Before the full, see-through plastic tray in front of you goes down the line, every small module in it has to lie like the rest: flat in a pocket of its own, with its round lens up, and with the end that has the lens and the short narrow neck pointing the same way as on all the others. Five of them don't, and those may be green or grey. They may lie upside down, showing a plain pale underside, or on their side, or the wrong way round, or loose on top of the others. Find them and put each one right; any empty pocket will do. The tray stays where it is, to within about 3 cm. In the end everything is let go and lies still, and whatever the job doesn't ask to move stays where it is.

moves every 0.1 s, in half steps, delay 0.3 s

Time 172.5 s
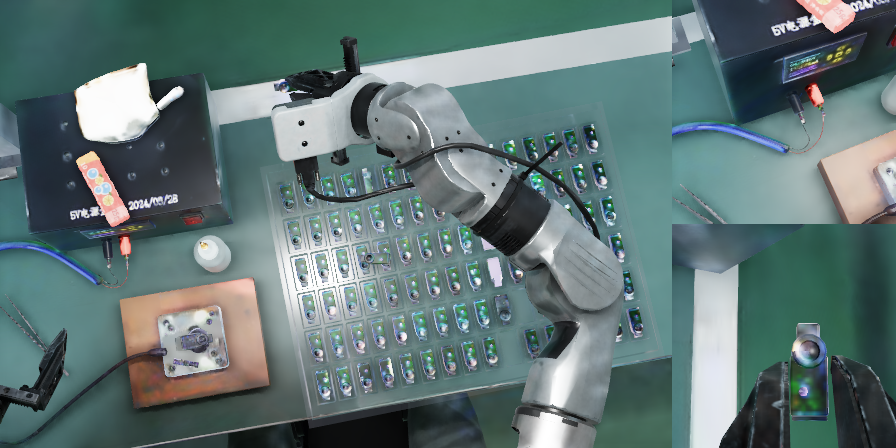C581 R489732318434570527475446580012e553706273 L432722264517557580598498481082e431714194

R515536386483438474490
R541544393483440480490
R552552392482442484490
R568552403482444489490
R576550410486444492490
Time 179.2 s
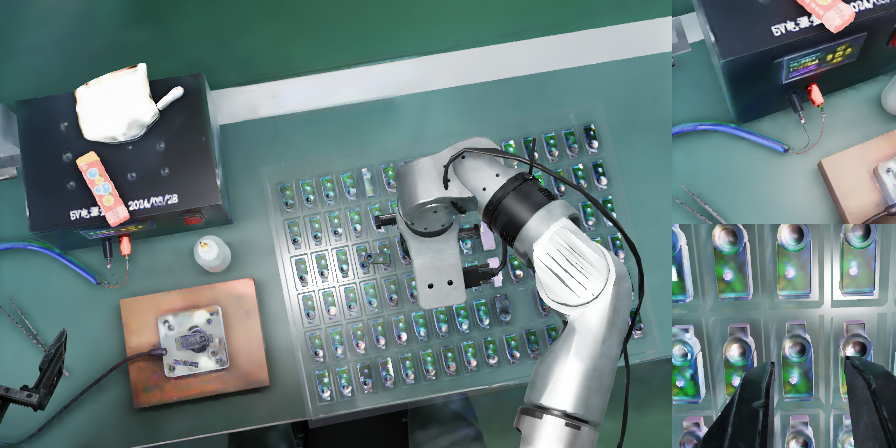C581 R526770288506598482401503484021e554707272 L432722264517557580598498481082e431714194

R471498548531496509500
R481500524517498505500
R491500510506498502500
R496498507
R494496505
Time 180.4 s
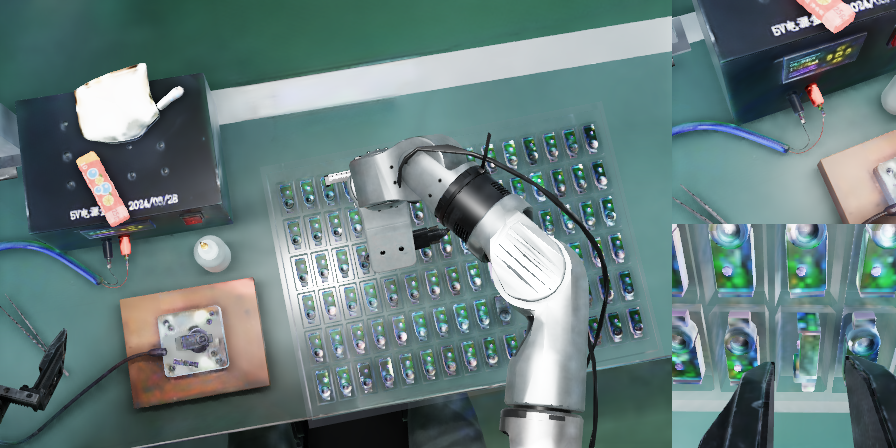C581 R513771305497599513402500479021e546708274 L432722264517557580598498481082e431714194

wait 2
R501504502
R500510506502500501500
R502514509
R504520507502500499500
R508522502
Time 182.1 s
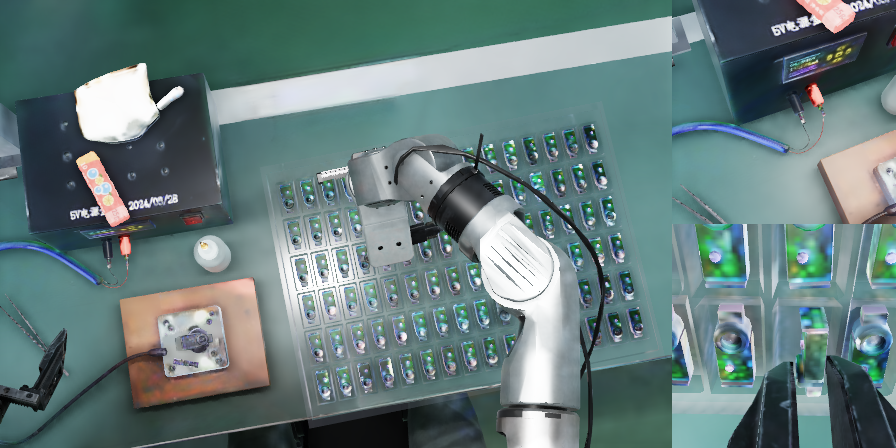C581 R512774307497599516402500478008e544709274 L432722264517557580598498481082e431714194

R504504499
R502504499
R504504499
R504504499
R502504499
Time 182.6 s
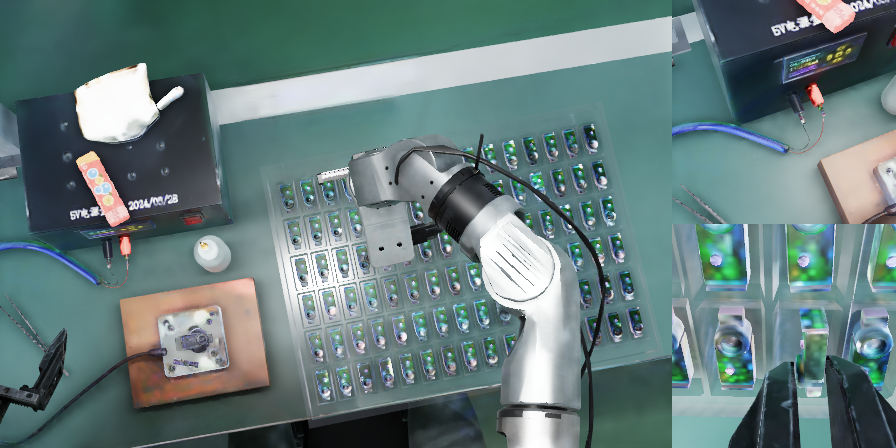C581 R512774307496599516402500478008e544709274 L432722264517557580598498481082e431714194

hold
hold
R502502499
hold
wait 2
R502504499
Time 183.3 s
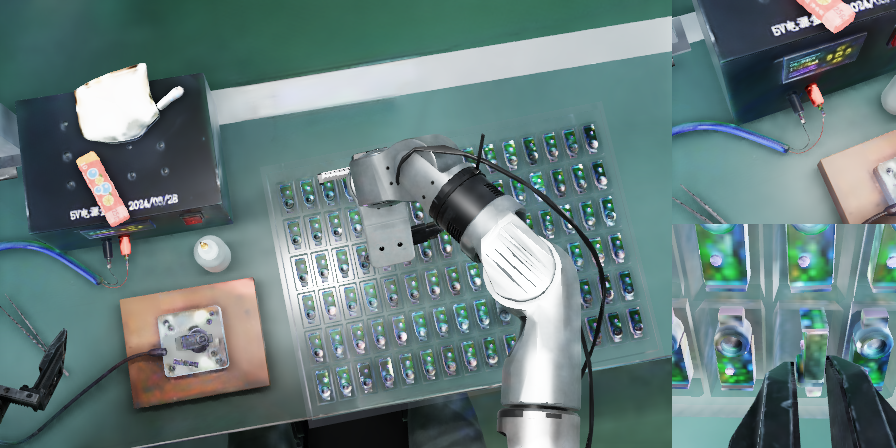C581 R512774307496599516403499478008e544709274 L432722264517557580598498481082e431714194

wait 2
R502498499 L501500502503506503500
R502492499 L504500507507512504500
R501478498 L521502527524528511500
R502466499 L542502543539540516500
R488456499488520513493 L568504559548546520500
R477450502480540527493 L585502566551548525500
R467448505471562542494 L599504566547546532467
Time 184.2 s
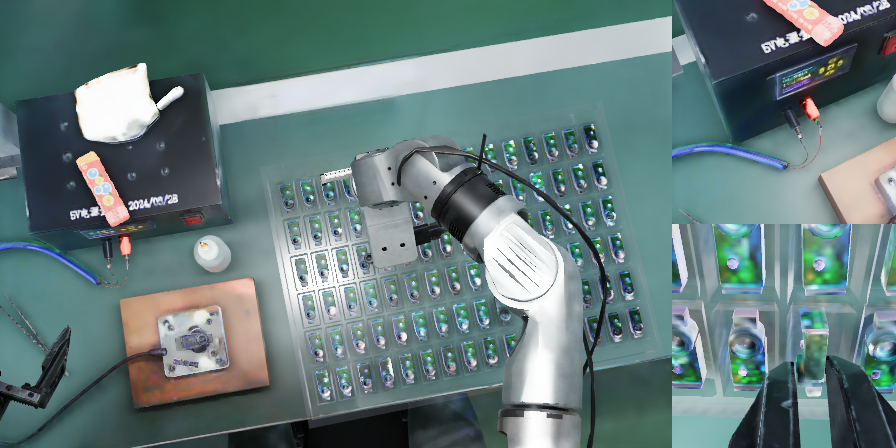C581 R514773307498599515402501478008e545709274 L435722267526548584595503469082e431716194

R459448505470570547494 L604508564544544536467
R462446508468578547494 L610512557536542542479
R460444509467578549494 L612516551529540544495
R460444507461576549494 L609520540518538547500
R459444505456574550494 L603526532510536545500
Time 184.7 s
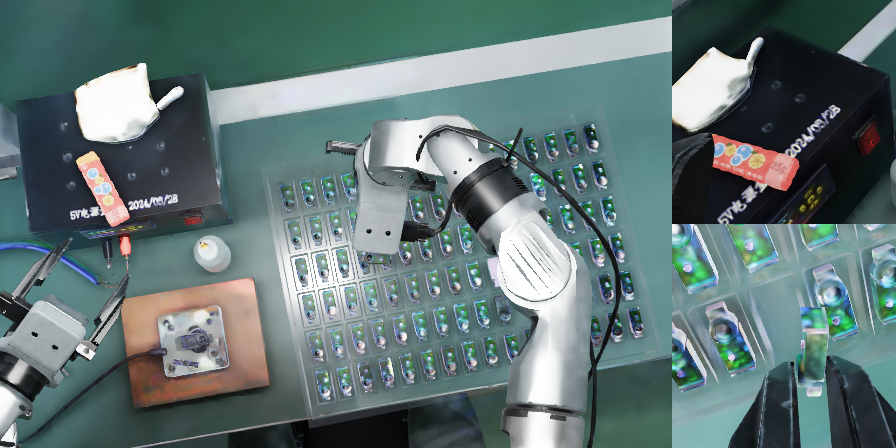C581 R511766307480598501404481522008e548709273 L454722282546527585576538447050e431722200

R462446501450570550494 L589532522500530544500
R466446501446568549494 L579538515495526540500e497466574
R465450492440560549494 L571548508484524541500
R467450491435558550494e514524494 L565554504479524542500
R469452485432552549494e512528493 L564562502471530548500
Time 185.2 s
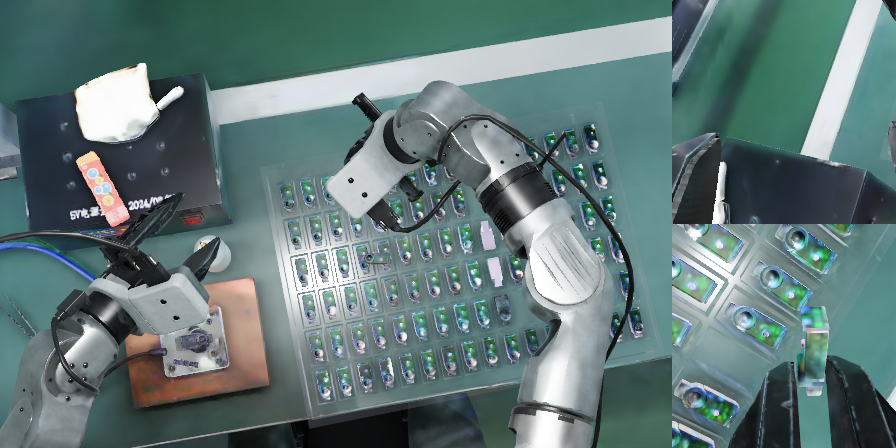C581 R506759307450586490441474576008e553711272 L476723289557535574542565437050e429716216

R469450485429550550494 L560566501469532556500
R467448478425542549494 L544562505475528549500
R468450474423538549494 L526560510482520541500
R469452472422534546494 L509542511491510524500
R471452471420532546494 L507518512499506512500
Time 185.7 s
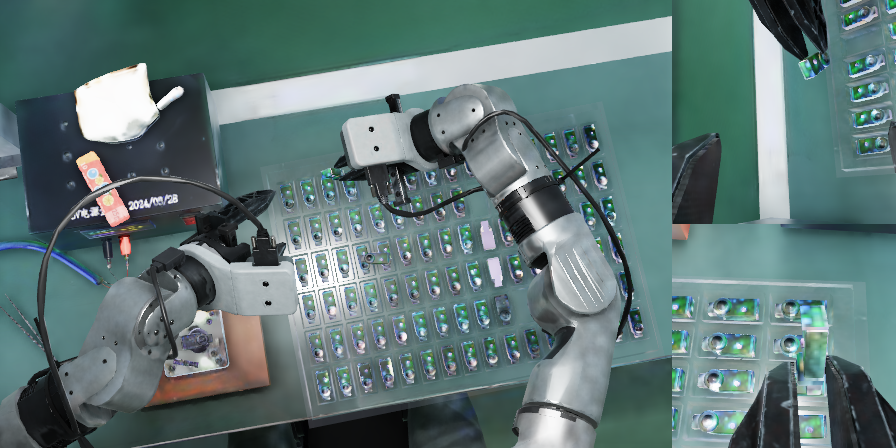C581 R502754303421557479482511598008e557718270 L493733289557564551501562421050e433713235

R472450473420532546494 L502502509
R473450471420530546494 L504492507
R479450477432524541494 L505488506
R484450483444518536494 L505488506
R490456493465512527494 L505488506
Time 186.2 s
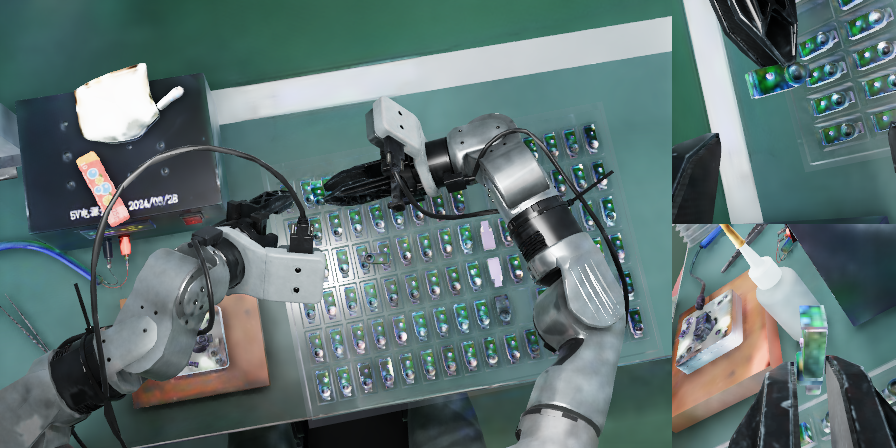C581 R498751296405523480497559580008e560723267 L494740290552573545492556418050e436713241

R492460498479508521494 L505488506
R493468502494504515494 L503488505
R495472503499502510494 L501492502
R495476503502500507494 L501496502
R495476503502500507494
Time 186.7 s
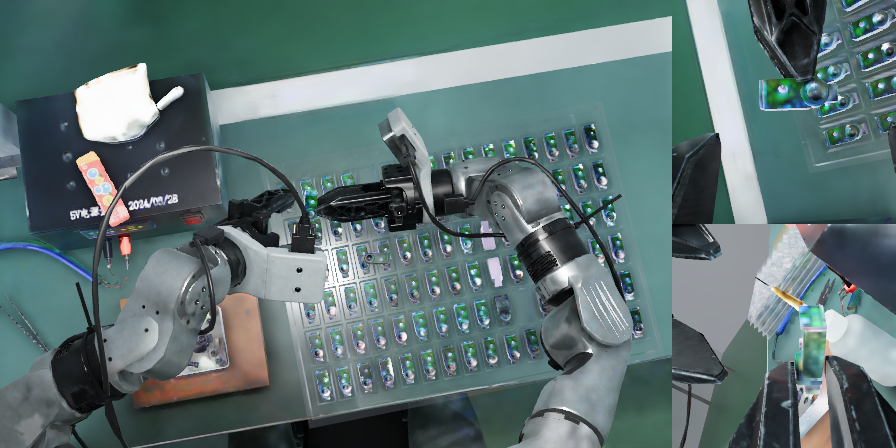C581 R496746293401500489494583555008e563728263 L494739291552573545491557418050e437713241

R495478503502500507494
R497478503504500507494
R497482503505500506494
R497486503
R498490501
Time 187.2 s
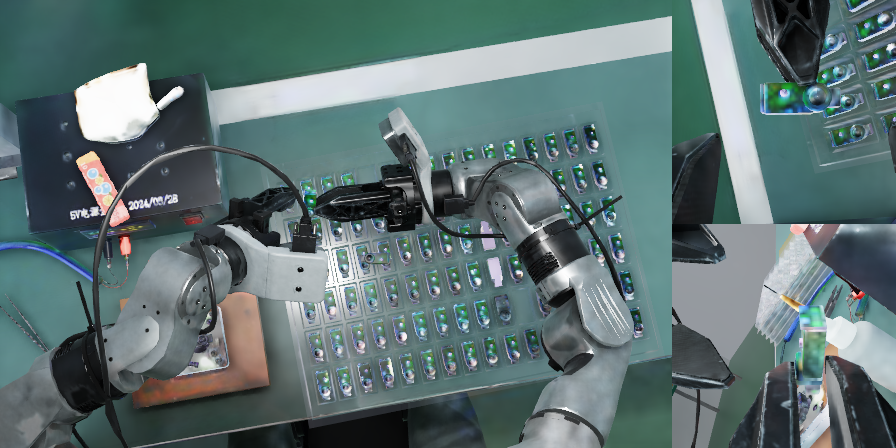C581 R496745293401498489493583555008e563729263 L494739291552572546491558419050e437712241

R500496500
hold
hold
hold
L503504505
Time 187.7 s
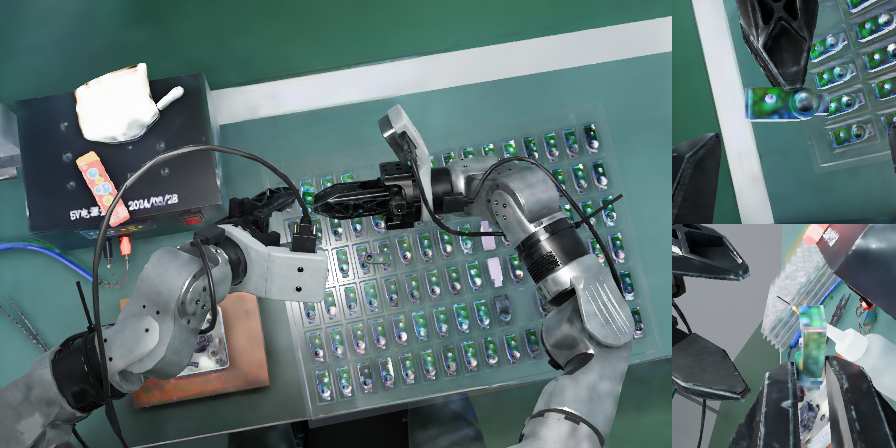C581 R496743293401497489491582556008e563728263 L494739291552572546491558419050e437713242

L506508508
L507512512500498500500
L506516514
L506518514
L506518514
L505516510
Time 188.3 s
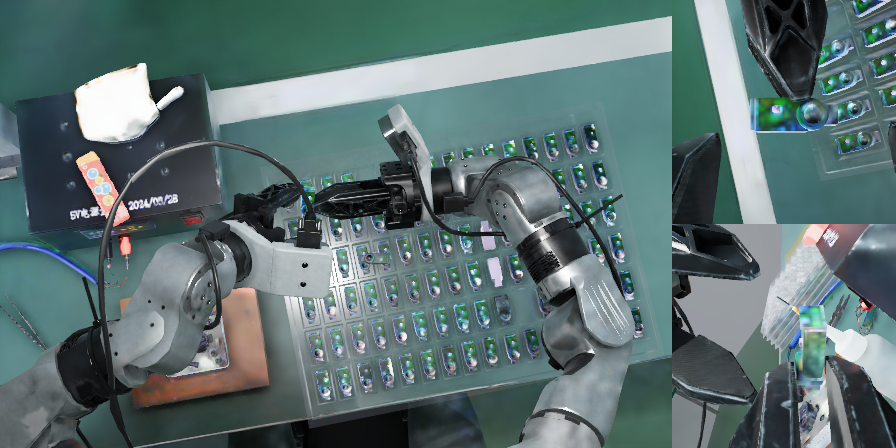C581 R496743293401497489491582556008e563728263 L496740293552572546492558419050e438713243

L506516508
L503512503
L504510501
L500508500
L500508500
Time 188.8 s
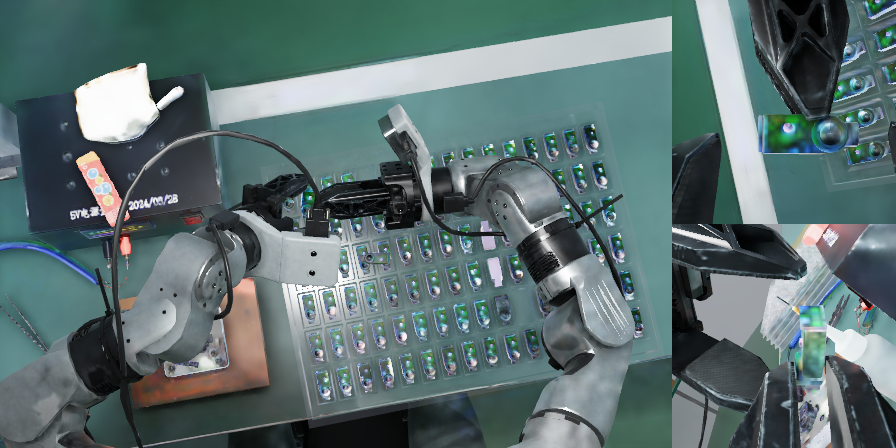C581 R496743293401497489491582556008e563728263 L497742295552572547492558419050e439715245

L498506499499498502460
L499506498499500502460
L499504498500498500464
L498502499500498500469
L498502499500498500469
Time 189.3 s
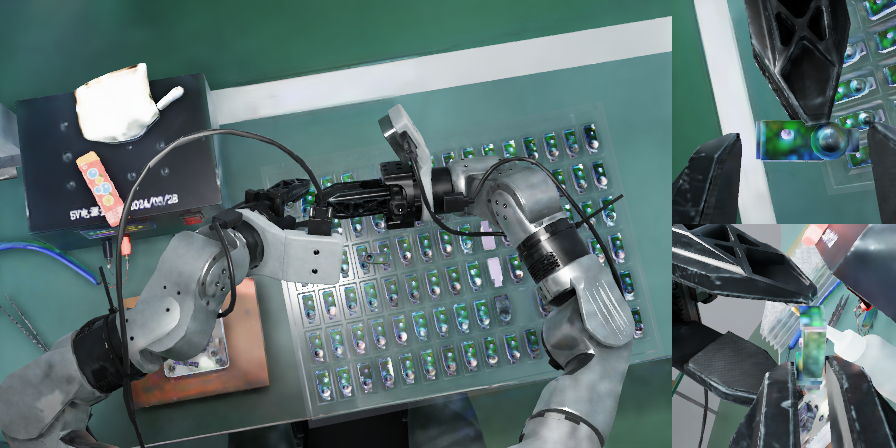C581 R496743294401497490491582557008e563728263 L498743295551572546492558419032e440715245

L498502499500500500469
hold
hold
hold
hold
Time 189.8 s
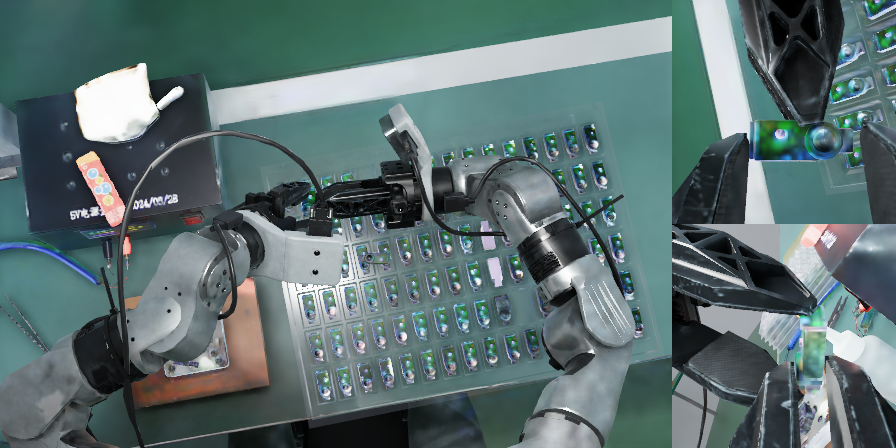C581 R496743293401497490491582557008e563728263 L498743295551572547492558419032e440715245

R498500499498498499514
R498500499500500500513
R498500499500500500510
R499498504
R505498506 L501496496
R511498505 L498492493
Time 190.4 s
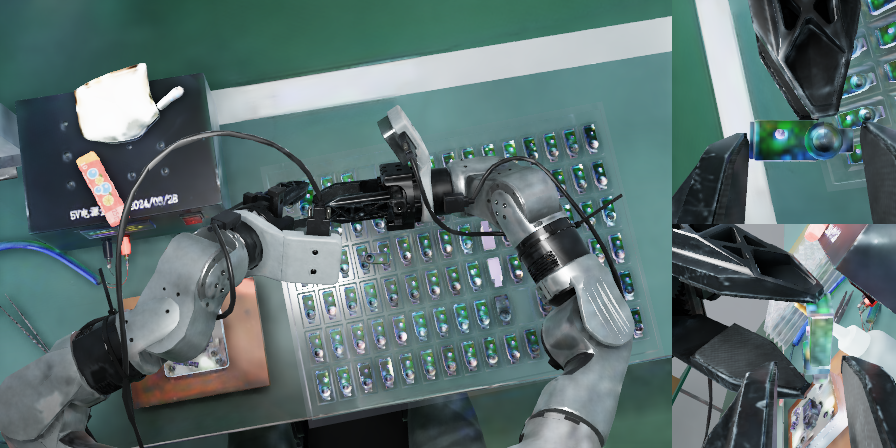C581 R496743293401497488491583555019e563728263 L497743295551572548493559419032e440715245

R532502503506496487500 L496492499485496496490
R551506502510492472500 L499492504472494490490
R570514495519484443500 L522518525457488483490
R575520486524476426500 L540544541447484481490
R587530486525476414509 L556564545447482482490
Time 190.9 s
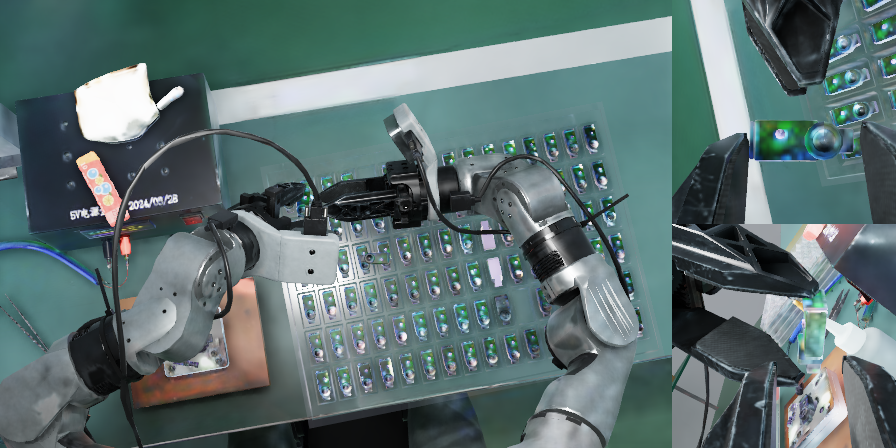C581 R500743294401504487495581558019e565724264 L496743295551574543495553415032e442715247

R596540486526480412509 L552572544448480487490
R606546493526486412505 L550570537455480489490
R609546496528488412500 L551566533461482491490
R613546504528492410500 L535554523469482493490
R619544507530494411500 L527544516474486495490
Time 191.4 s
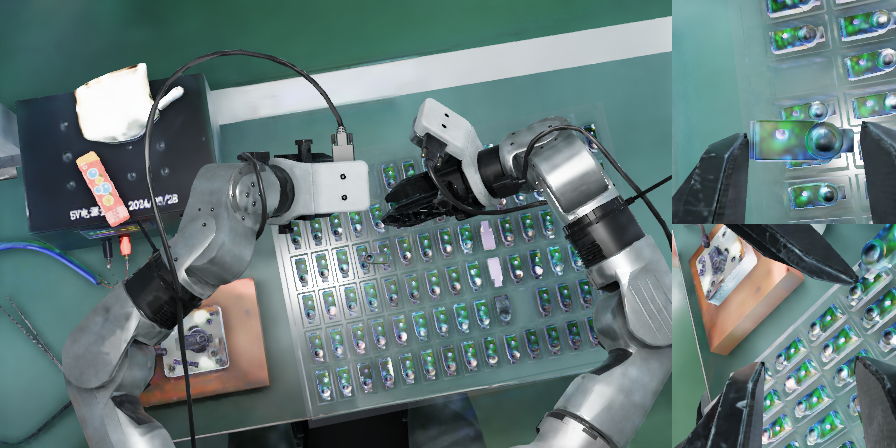C581 R517747292419555478524563574027e570711265 L507755303556579523509521403032e455718256

R622542509530498411500e509482490 L510528509486492498490
R626538510530500411500e509492492 L505514506
R607526512529500423500
R590516514525502434500 L507498498
R559508511519502456500 L509496496
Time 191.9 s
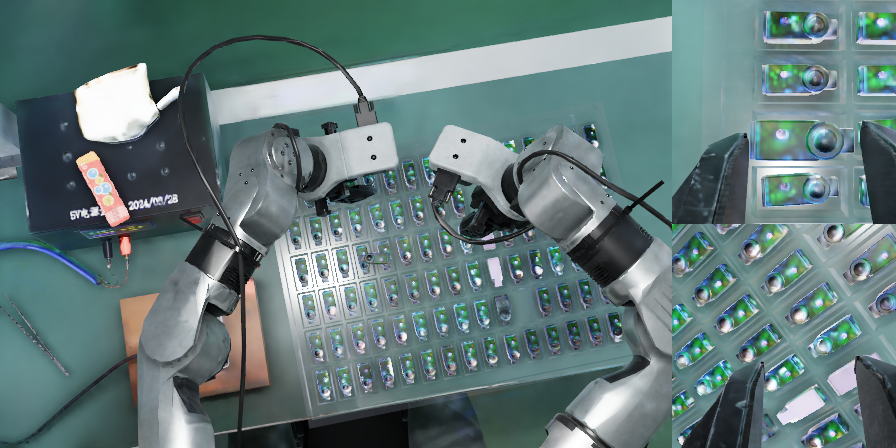C581 R543756292477597492546519587028e573702263 L513766308557581514522500403032e470721260

R537502509513504470500 L509496496
R519498508508502486500 L509496496
R512498510507502492500 L507496496
R510498509506502495500 L507494498
R510498509505504497500 L507494498
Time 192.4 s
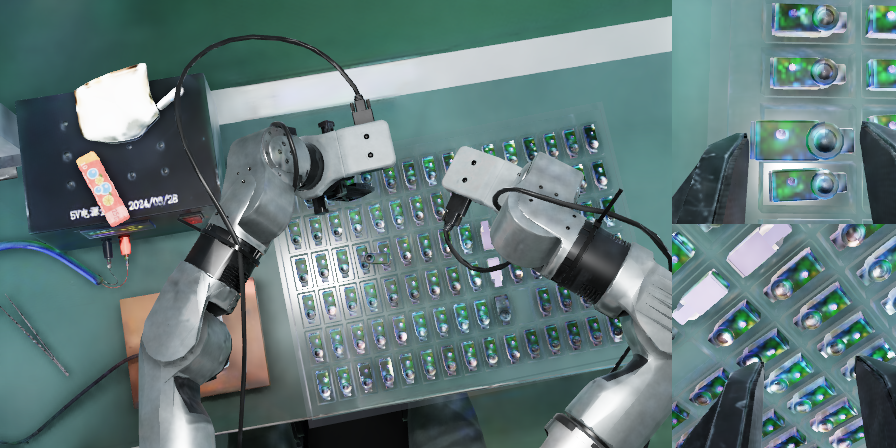C581 R554758292507600502547495588028e572702263 L513767308557581513522501402032e470721260

R508498509 L502496499
R506498508 L502498499
R505498506
hold
hold
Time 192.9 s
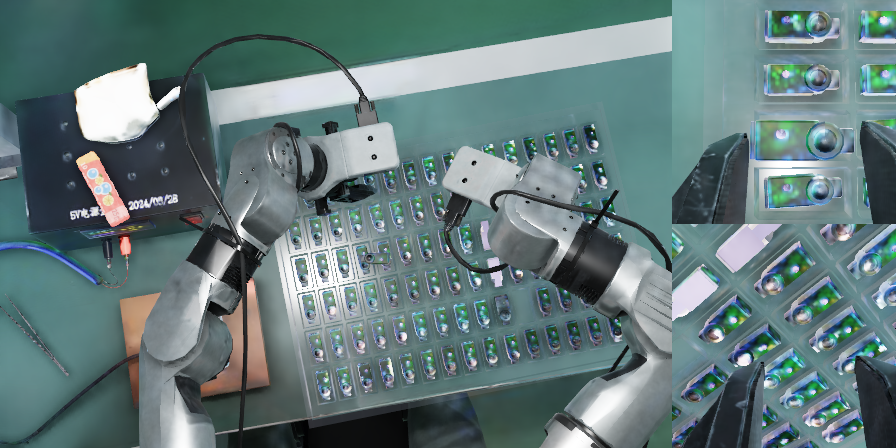C581 R554758293508600504548493588028e572702264 L514766307558581513520501402032e470721260

hold
L500510500502496501490
L501520498
L503528497502496501490
L501530496
L503528497501498502490
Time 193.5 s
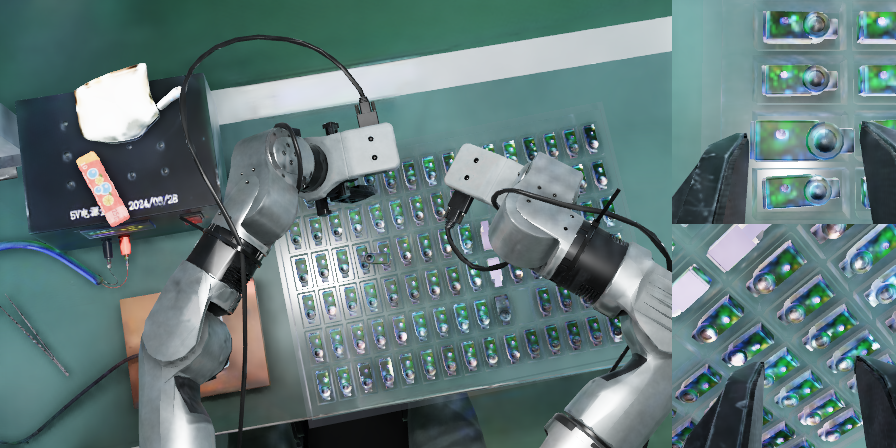C581 R555758293509600504548492587028e572702264 L514767307557581513521501402032e470721260

L501526498
L500520500
L498518499
L498516499
L498514499
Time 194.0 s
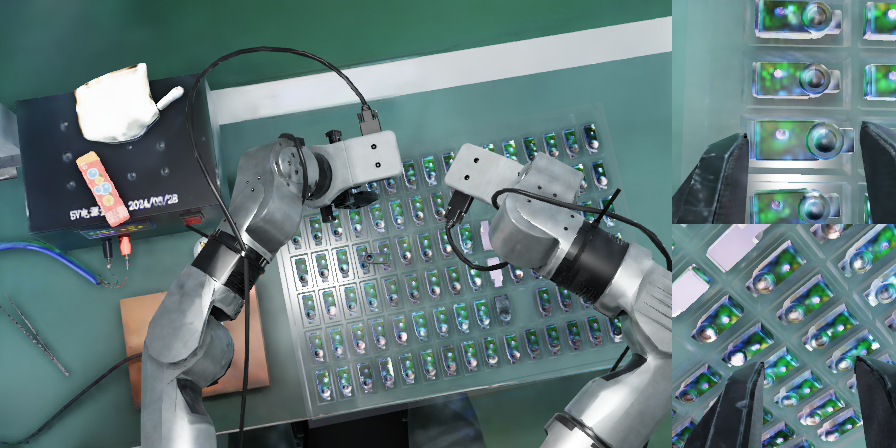C581 R555758293509600504548492587028e572702264 L515771307557581515523502403032e470724259

L498512499
L499512498
L499512498
L499510498
L499508498
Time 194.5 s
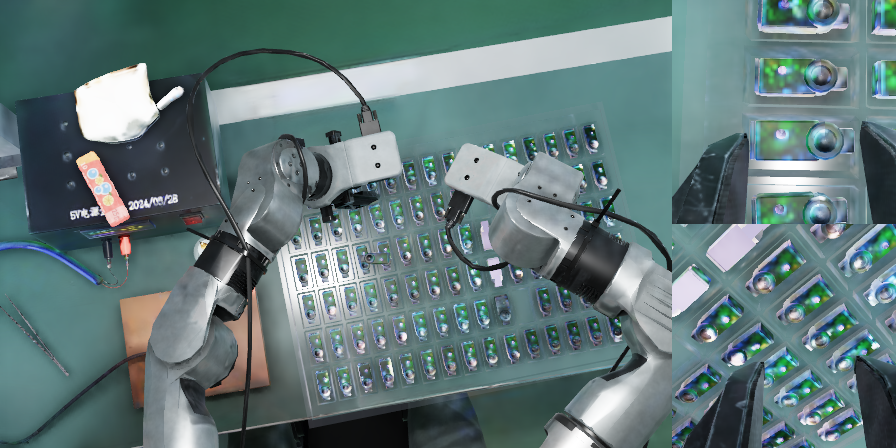C581 R555758293509600504548492587028e572702264 L514773307557581515523502403032e471724259

L497508497
L499508498
L499506498
hold
hold
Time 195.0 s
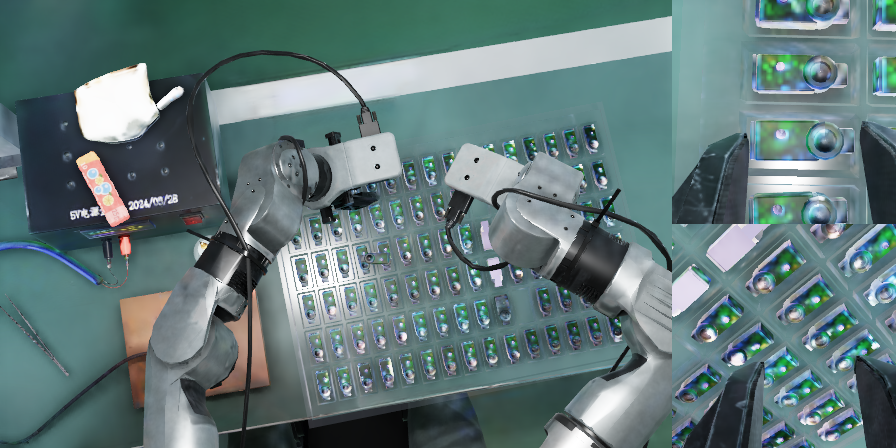C581 R555758293509600504548492587028e572702264 L514774307557581515523502403032e471725259

hold
hold
L500500500500500500514
L500500500500500500509
L500500500500500500507
hold
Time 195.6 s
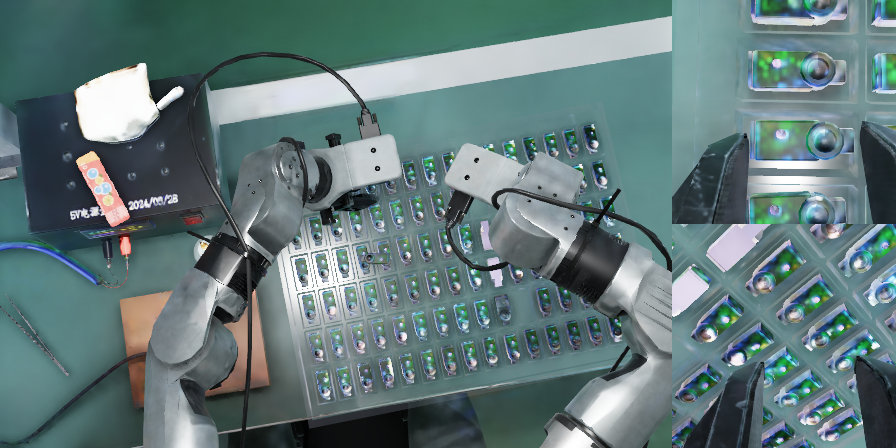C581 R555758293509600504548492587028e572702264 L514774306556581515523502403032e471725259

L500494500
L500490500
L495466496499498504500
Re498486501 L493444496498498508500
R488502499498490501500e493484504 L474418482496496515500
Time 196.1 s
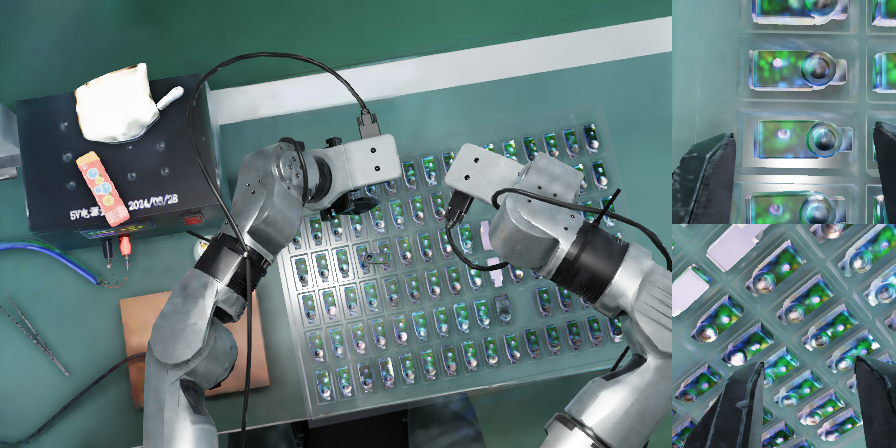C581 R555758293509600504548492587028e572701264 L514774306556581515523502403040e470724259

R474508490491482504500 L464408465492494519500
R434518483488466507500 L444406450489492524500
R398520477485456510500 L441408439486494525500
R377520473486452511500 L426414431485492529500
R377518471489456509500 L419420427487490532500
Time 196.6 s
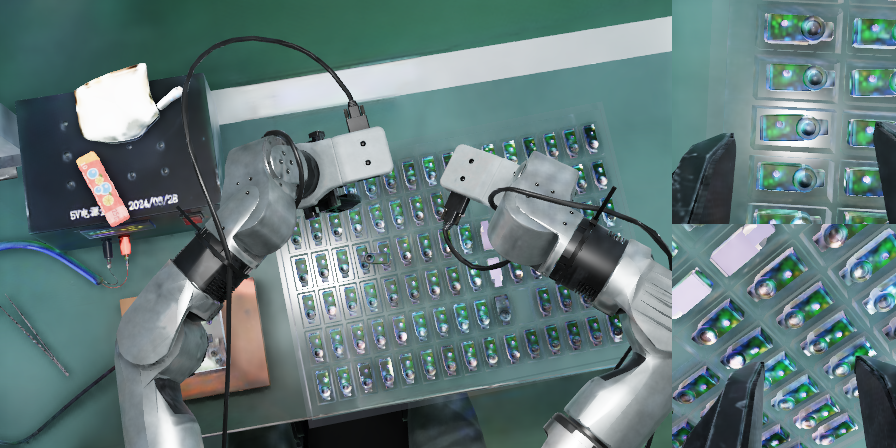C581 R551759293507600503541495591028e569700265 L506758303545588516527504404040e463715259

R378520469495464509500 L410436422486488533500
R379520471500470508500 L405446418484488535500
R404524478503478505500 L398466414483488537500
R430530484505486504500 L394480413483488539500
R464524494504494501500 L407498425483488537500
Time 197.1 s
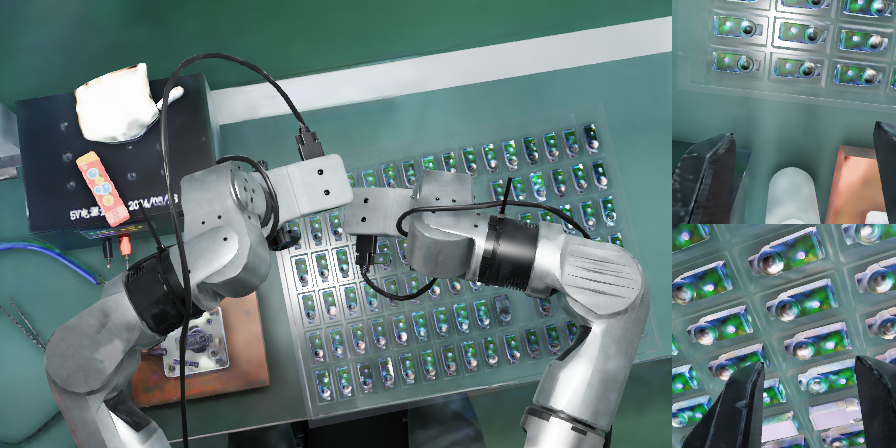C581 R524764287500600496509504600028e557705272 L487741288520597510532503405040e452699254

R483514501e485498502 L424506438486490533500e483458464
R496504505e495484503 L453510461489492524500e497468480
R495504494 L469508477491492516500
R498502493 L486508490494494507500
L496502499
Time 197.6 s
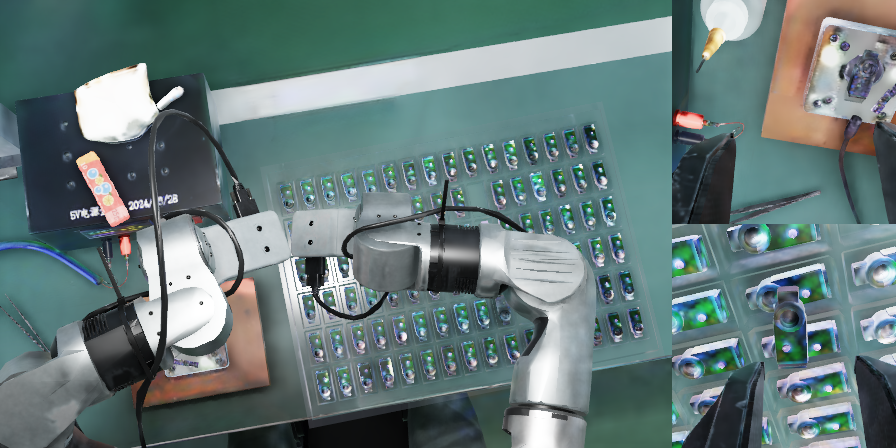C581 R515768285499600499504501600028e548710273 L468738273493600502537504407040e446688246

R497498497
L501498504
L501498504
L501498504
L501498504
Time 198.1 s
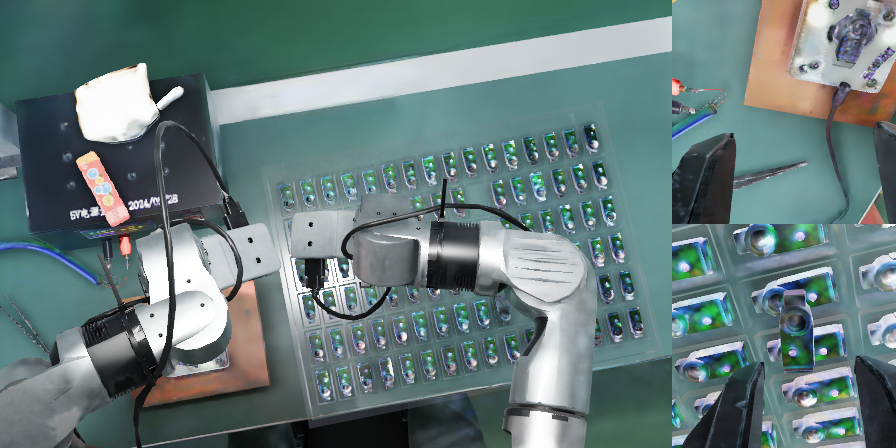C581 R515769285499600498504502600028e548708273 L466739271490599498538502407040e446686245

L501498504
hold
hold
hold
hold
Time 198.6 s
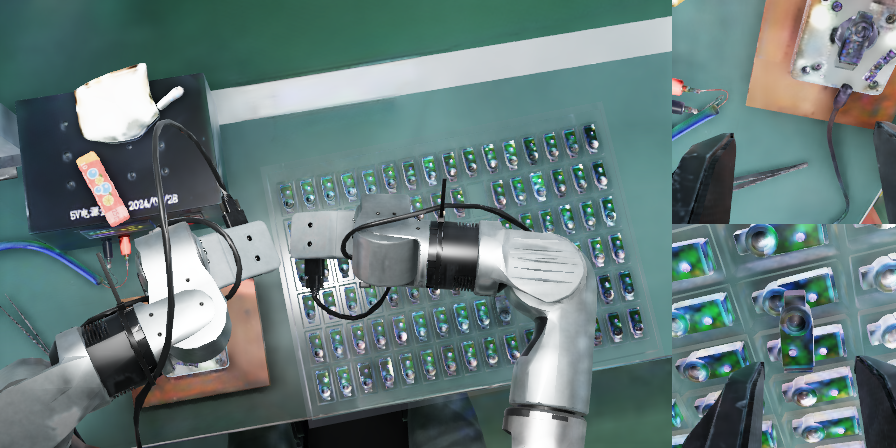C581 R515769285499600498504502600028e548708273 L466739272491600499539503408040e446686245

R501506498500496500500
R503514497502494499500
R506520495502492499500
R507524496502494499500
R504522499
R504520501e498498499
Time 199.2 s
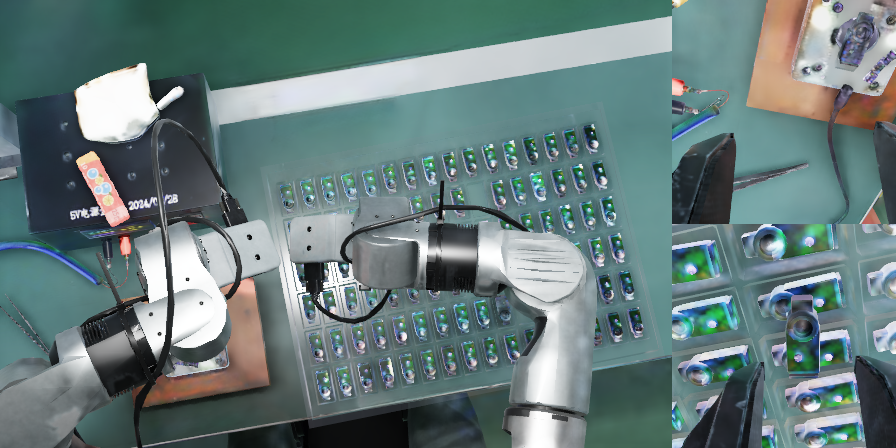C581 R515770284499600498501502600028e548708273 L467739272491600499539503408040e446686245

R503514503e498494501
R503512497
R504508499
R504504501
R504504499499502498473
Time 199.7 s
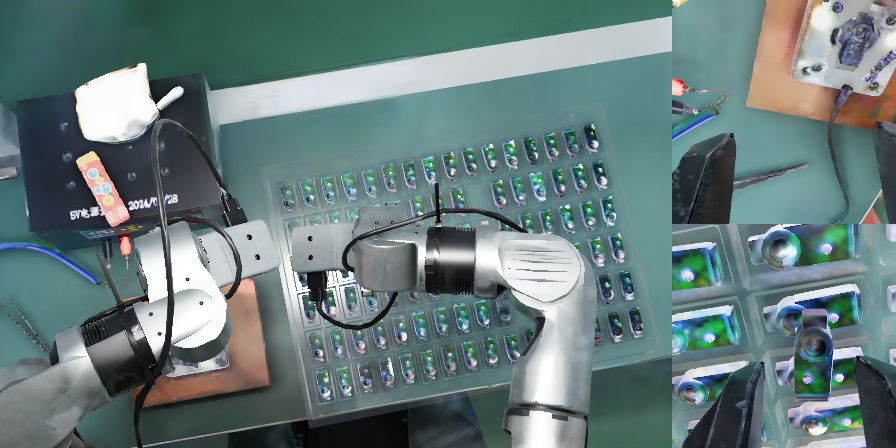C581 R515774284499600500497500600028e548709273 L466739272491600499539503408040e446686245

R504504499498502499473
R504504501498502499486
R502502501500500500490
R502502501500500500489
R502502501501500498490
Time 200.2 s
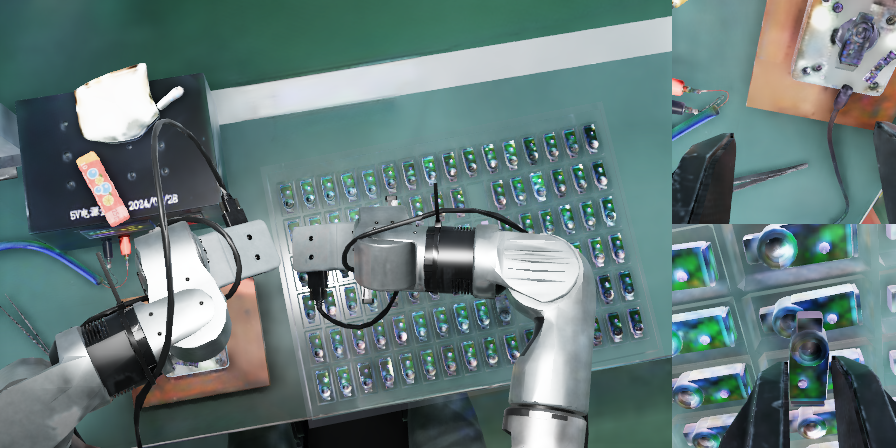C581 R516774284499600500498500600012e548709273 L467739272491600499539503408040e446686245

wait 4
R500494500
R502490501
R502474501
R498460501
R512450493499472504490
R529448486497442503490
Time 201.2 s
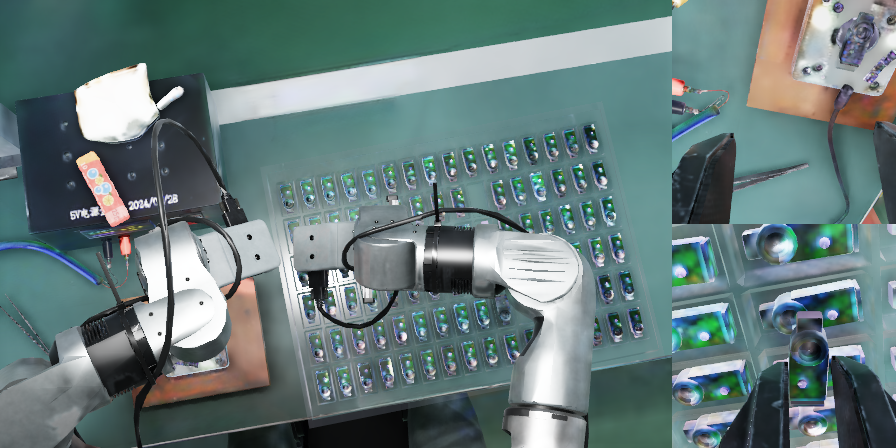C581 R517773284501600500498500600012e549707273 L466739272491600499539503408040e446686245

R553462482497420503490
R558480471496412501490
R565492469494414500490
R563496468496414501490
R563498470496418501490
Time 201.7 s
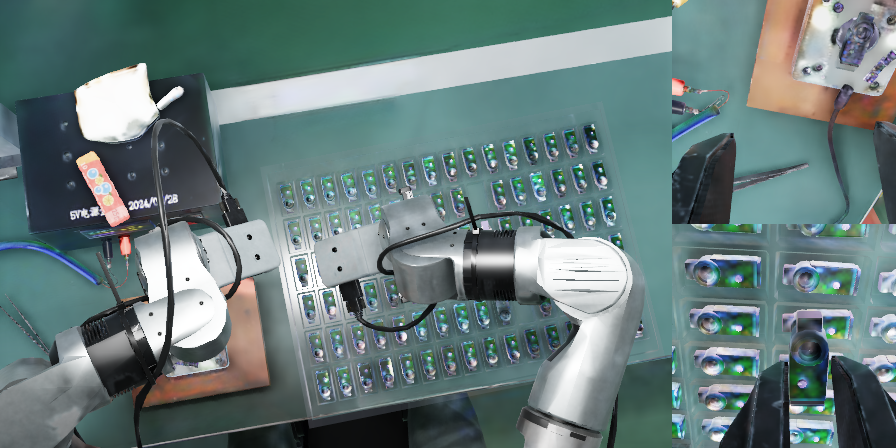C581 R525763283499600499464500593012e559697270 L466739272491600499539503408040e446686245

R560500472496420501490
R558502473496422499490
R557504475496424499490
R561508476496426499490
R563510477496426499490
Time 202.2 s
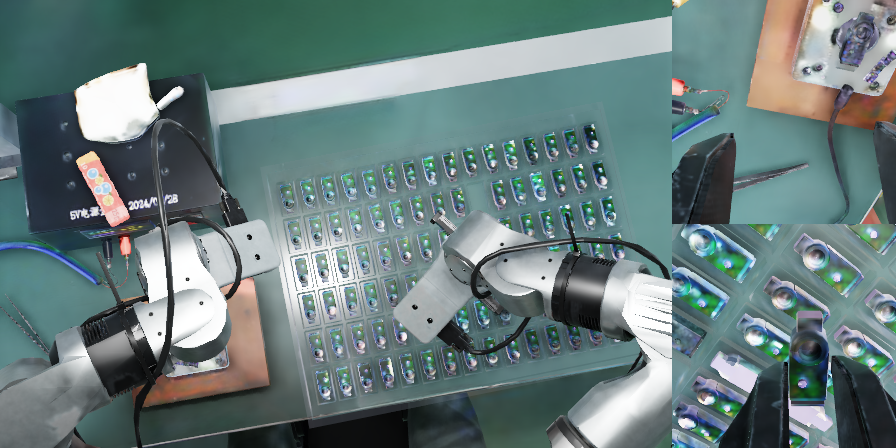C581 R539763278499600497419501558012e573692260 L466739272491600499539503408040e446686245

R565516475496422501490
R565520475494420500490e522512475
R554524478494430498490
R537522488498440499490
R517514499502464501490
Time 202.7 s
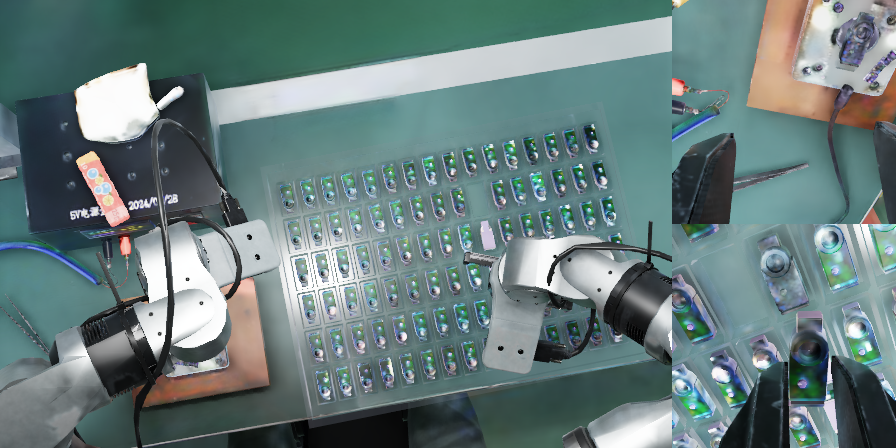C581 R552765274501600495400501506012e579692254 L466739272491600499539503408040e446686245

R509514498500484500490
R501508498
R499504498
hold
hold
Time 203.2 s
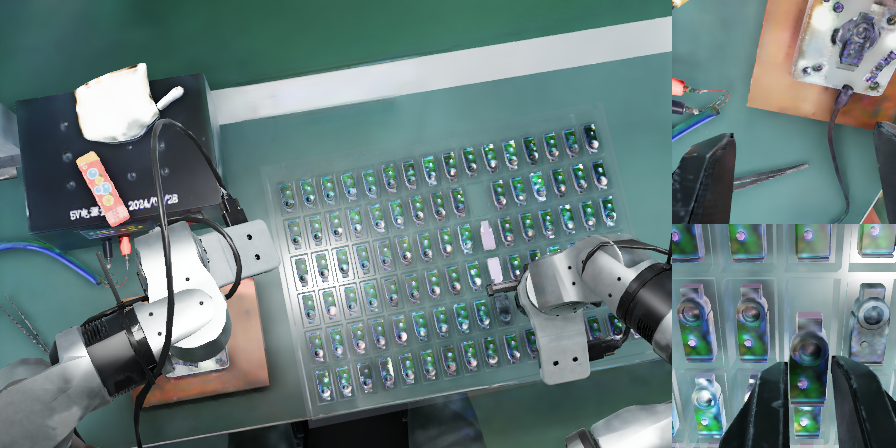C581 R557769273503600495402502480012e581694253 L466739272491600499539503408040e446686245

hold
hold
hold
hold
R498510499
R498518499
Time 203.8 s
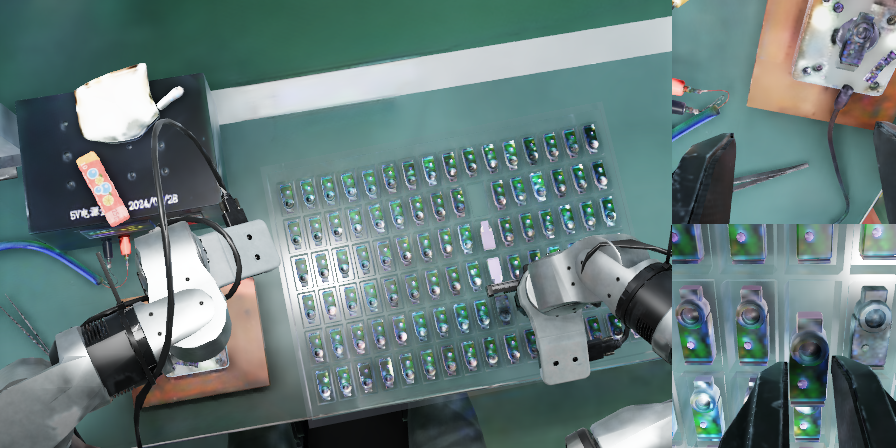C581 R557769273503600495402502480012e581694253 L466739272491600499539503408040e446686245

R499522502502498501490
R501520502
R501516502
R502512501
R502508501
R502508499
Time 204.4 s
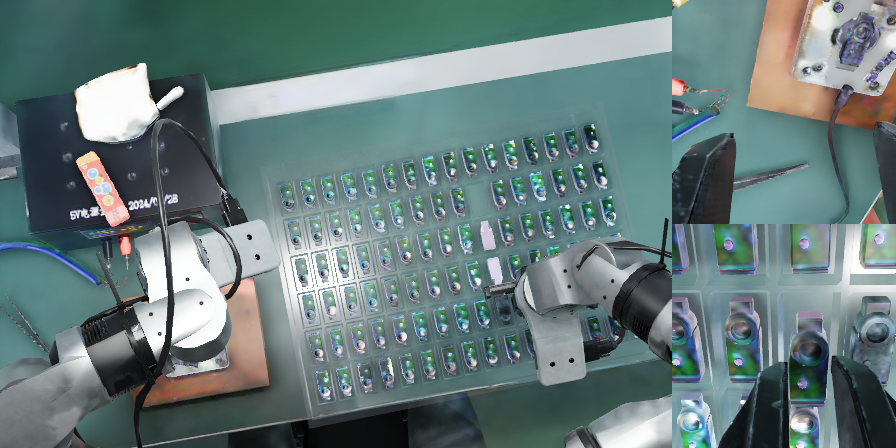C581 R556773273502600495402501480012e581696254 L466739272491600499539503408040e446686245

R502508501
R502508501
R502504501
hold
hold
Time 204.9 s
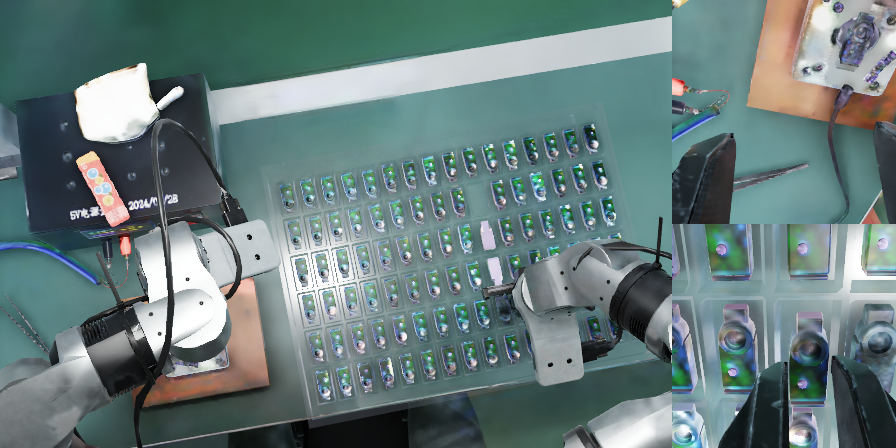C581 R556774273501600495402501480012e580696254 L466739272491600499539503408040e446686245

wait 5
R500500500500500500514
R500500500500500500509
R500500500500500500506
hold
hold
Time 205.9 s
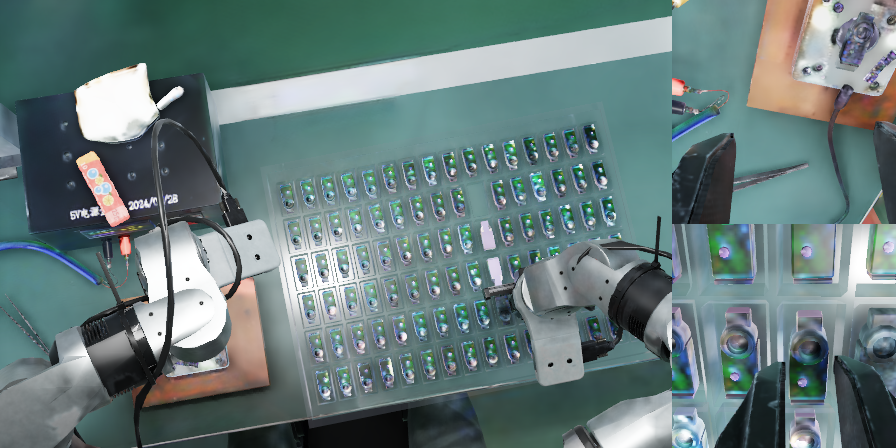C581 R556775273502600495402501480018e580697254 L466739272491600499539503408040e446686245

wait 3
R500494500 L505498506501508498500
R500488500 L509498511501518496500
R501466504502512513500 L556506523504536485500
R502446507505522526500 L602514530508546473500
R507432519509538548500 L639526530511542464500
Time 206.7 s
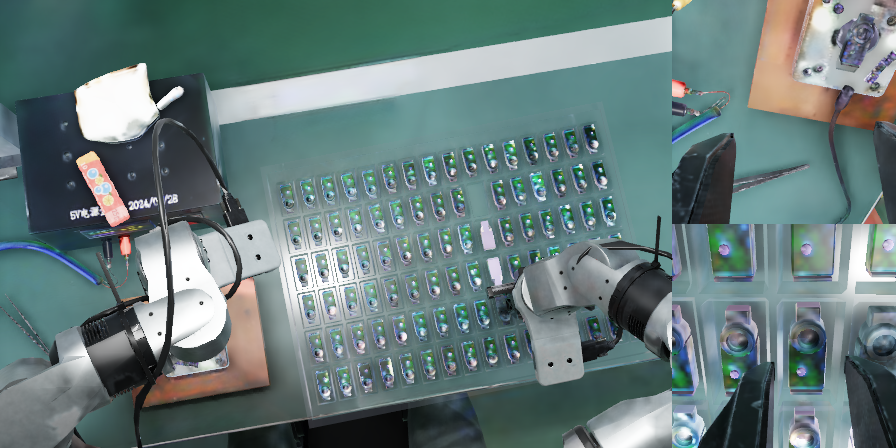C581 R556774273502600496402501479021e581696252 L467739273491600500535503406040e447688247

R508430529511546562500 L651528525512530460500e546544551
R517432542513554568508 L650532521512516460500e556554550
R519434549515554569508 L649534516509508461500
R524440553515556569505 L646538515507502462500
R528444554515558569500 L645536517509498463500
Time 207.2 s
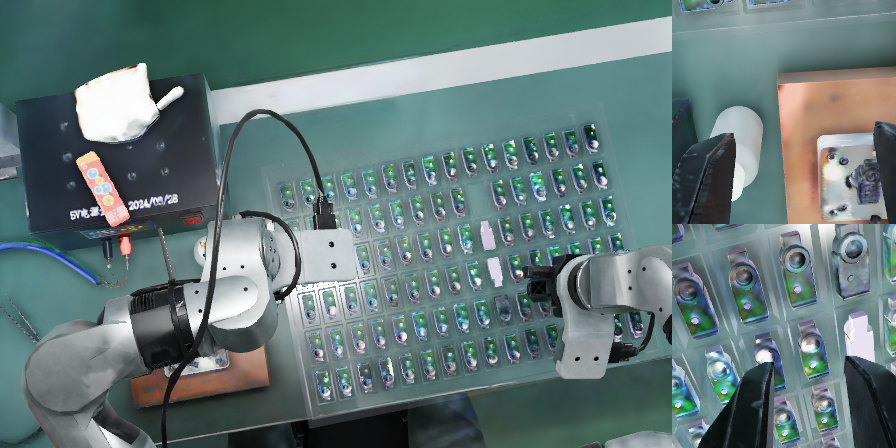C581 R559761278469595507405469507023e585692243 L494747277515599504508503400040e455697255

R530448555516560573500 L641536518508492465500
R531448559518562576500 L640538520508490465500
R534454562519564576500 L637544523508486467500
R535456564519566576500 L635548525506484466500e579554486
R542462564519570576500 L611548520505484470500e562546481
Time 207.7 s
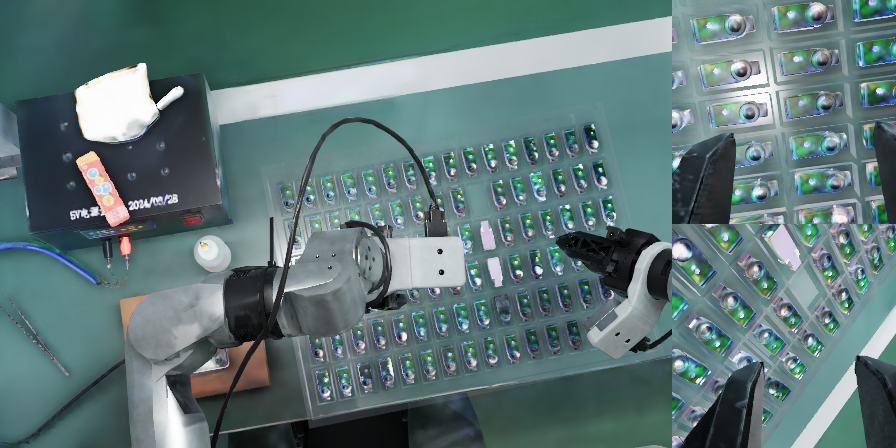C581 R563751288437571533438429533028e586692239 L524757278538592505508502400040e470712261

R544464565521570577500 L585546516504484472500
R539470553520562568500 L546534505501490484500
R534474541517552557500 L524516505503496490500
R528480525512538537500 L510502501
R519488514507526525500e505512491 L507498498
